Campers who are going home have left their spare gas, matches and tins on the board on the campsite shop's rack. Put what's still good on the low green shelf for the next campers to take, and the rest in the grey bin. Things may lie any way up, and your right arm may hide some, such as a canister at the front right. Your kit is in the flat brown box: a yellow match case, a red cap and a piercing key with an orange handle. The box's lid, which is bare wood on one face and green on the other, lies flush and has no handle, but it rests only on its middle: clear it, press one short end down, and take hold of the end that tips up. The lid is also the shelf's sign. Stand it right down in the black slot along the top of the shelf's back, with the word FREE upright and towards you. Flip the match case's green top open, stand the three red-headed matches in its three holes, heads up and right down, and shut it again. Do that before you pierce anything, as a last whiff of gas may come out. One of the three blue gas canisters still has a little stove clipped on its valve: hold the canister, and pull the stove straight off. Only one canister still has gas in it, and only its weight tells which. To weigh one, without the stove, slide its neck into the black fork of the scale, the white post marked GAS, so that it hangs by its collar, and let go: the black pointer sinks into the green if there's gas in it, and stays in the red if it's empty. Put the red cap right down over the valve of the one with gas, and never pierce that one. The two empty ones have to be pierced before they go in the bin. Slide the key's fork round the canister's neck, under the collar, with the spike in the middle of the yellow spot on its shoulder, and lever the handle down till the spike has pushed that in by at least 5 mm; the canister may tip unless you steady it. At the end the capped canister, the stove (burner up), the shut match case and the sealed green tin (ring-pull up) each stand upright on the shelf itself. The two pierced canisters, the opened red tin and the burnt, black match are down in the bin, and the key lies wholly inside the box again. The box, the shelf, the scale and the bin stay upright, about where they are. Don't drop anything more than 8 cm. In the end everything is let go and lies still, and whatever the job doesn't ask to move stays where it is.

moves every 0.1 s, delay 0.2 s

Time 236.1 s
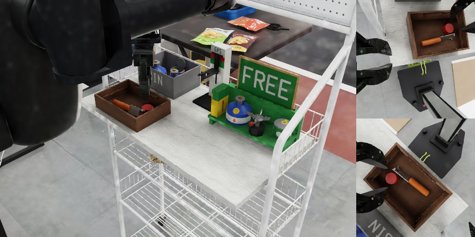C536 R476657496500600499499501600049e516555435 L423656520521595475420501440024e332563514

hold
R499502500500494497500
R499505500500487494500
R499505499499485492500
R501505499499485492500
R501505500500484492500e494502505
R502505500500485492500e496506504
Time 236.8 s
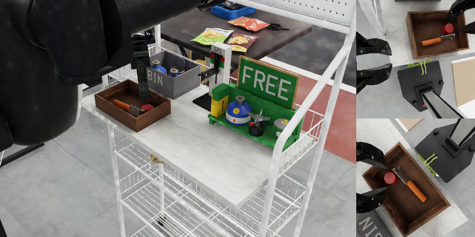C536 R475659497508600500482502598049e513553438 L423656520521595475420501440024e332563514

R497509497499487494500
R498510498499487494500
R502513499499492496500
R505516501500497498500e503520497
R505513501e506524494
